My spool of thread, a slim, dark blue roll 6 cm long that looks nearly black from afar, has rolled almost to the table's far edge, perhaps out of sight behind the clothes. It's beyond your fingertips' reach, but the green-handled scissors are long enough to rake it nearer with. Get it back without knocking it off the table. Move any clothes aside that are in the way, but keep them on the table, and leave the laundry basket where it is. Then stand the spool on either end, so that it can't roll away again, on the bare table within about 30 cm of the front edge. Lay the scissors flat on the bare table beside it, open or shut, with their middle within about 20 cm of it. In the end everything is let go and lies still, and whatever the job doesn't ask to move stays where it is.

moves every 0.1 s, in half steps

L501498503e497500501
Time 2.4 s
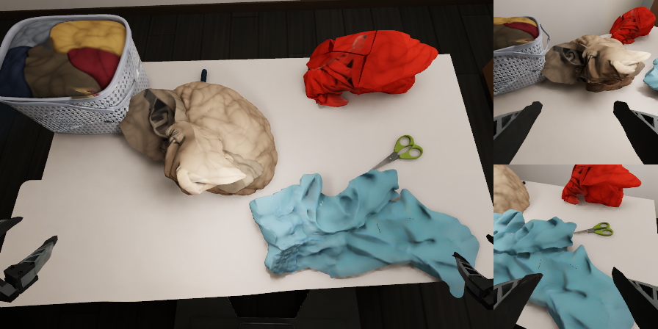C567 R604675275470557576594502535082e567658172 L404640281534557575590503457083e414644173

L501492510503502499500e491496504
L504484521504504500500e482492508
L508476530506506501500e474488513
L512468539507508499500e465482517
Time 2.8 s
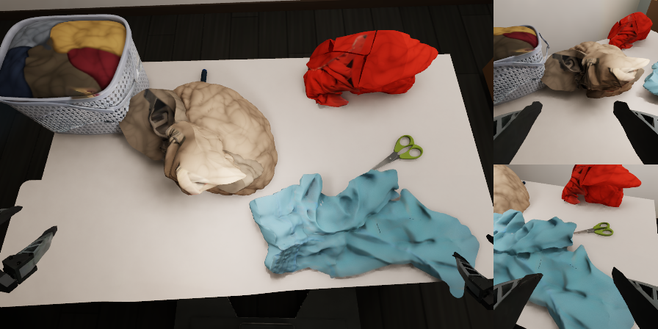C567 R604675275470557576594502535082e567658172 L405636285537554576589504454083e410642175

L514462547510508499500e459478523
L519458555510508499500e455472527
L526454559509510496500e449466533
L531452563507512495500e445460540
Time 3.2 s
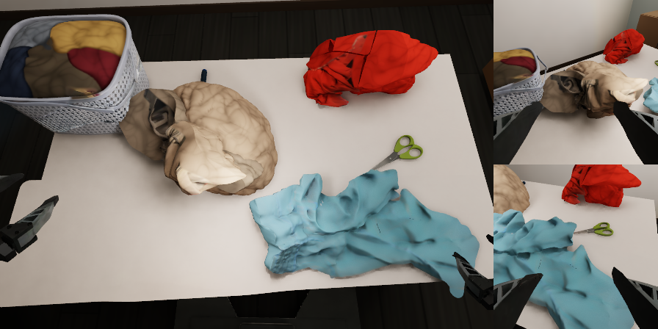C567 R604675275470557576594502535082e567658172 L410627297543547577586505449083e400636181

L533450567507510495500e444454546
L540450571506510494500e443448551
L544452571501508494500e445442556
L549458572499506495500e449436561
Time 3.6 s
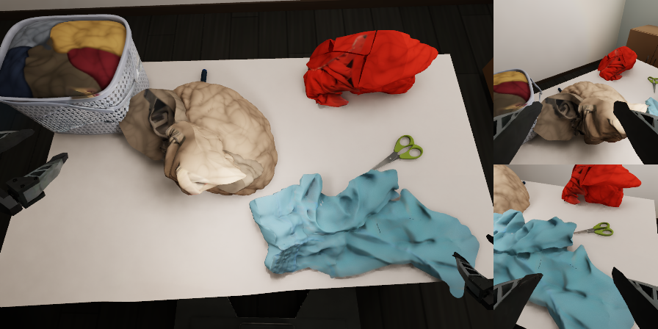C567 R604675275470557576594502535082e567658172 L418616311549542576583502445083e389625191

L552462571497506494500e456432565
L553472572492504493500e460428570
L553480572489502496500e467424573
L557490569486500497500e475420576
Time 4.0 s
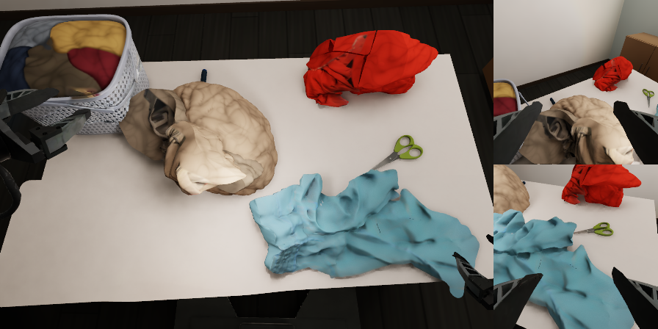C567 R604675275470557576594502535082e567658172 L428610326553543573583494444083e382611205

L556496567482496499500e484418576
L555510561478494502500e493418577
L551520557479492504500e501420574
L547530550477490508500e510424575
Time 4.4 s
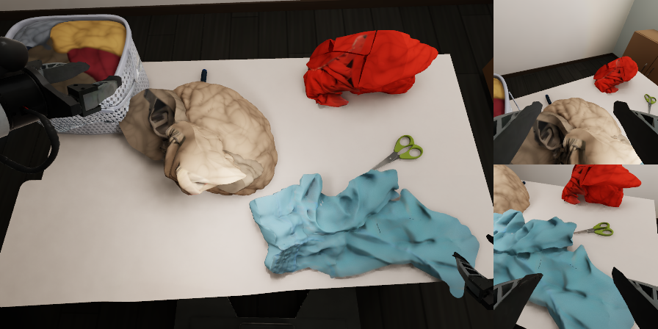C567 R604675275470557576594502535082e567658172 L439613339548553569586486451083e381595220

L542536543473490510500e518422573
L536526539477488512500e525424569
L530530533479488516500e531430563
L526538524478488518500e535436559
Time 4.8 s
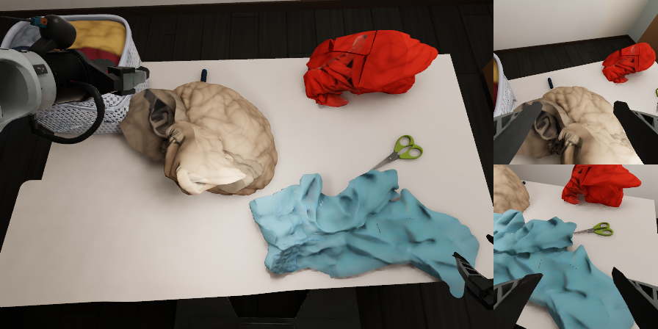C567 R604675275470557576594502535082e567658172 L445620346537569563591485462083e386581233

L520538518478486518500e538440554
L516534512481488517500e539446548
L511532509483488518500e540452543
L506526506486488517500e538460538
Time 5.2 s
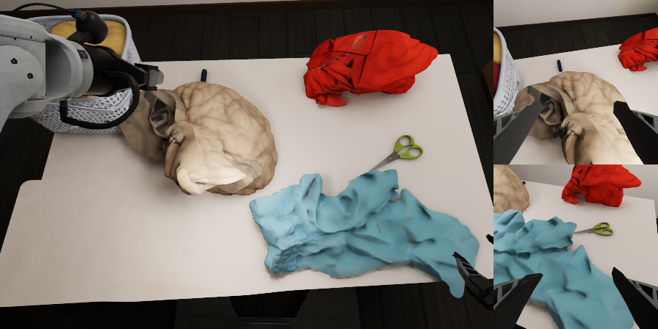C567 R604675275470557576594502535082e567658172 L448627348522580555596491473083e393570243

L506522501487490515500e535466531
L503520499489492515500e531472527
L500516500490494513500e527478522
L500512500492496509500e519484515
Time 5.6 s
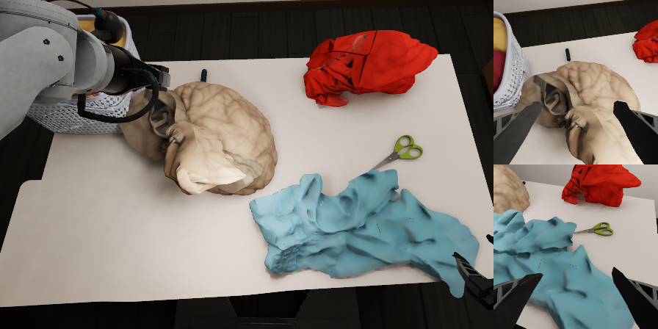C567 R604675275470557576594502535082e567658172 L448630348513586550598498479083e399565247

L500506500497498505500e511490509
L499504497e503496502
hold
hold
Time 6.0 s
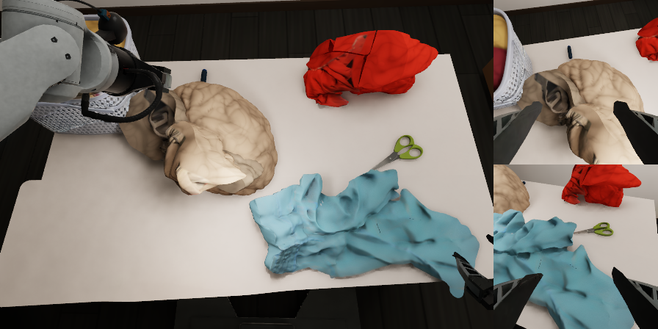C567 R604675275470557576594502535082e567658172 L448631348510587549598500480083e400564248

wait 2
L495498501e499498497
L481488505503500502500e494496490
L461476508510498503500e488496477
L442464508514498503500e480496463
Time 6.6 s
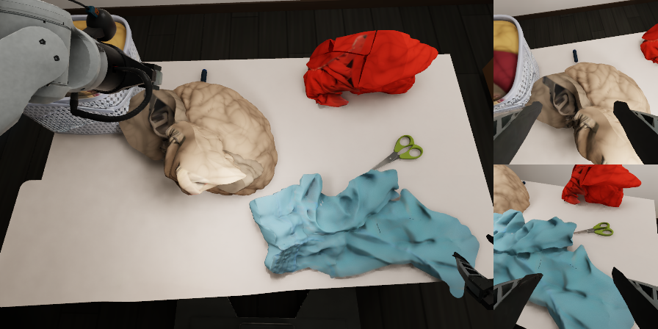C567 R604675275470557576594502535082e567658172 L444629349509585552598502480083e399563246

L430456506516498504500e476496454
L417448504519498504500e472500445
L411446498519500504500e469506437
L408450491519500504500e467514433
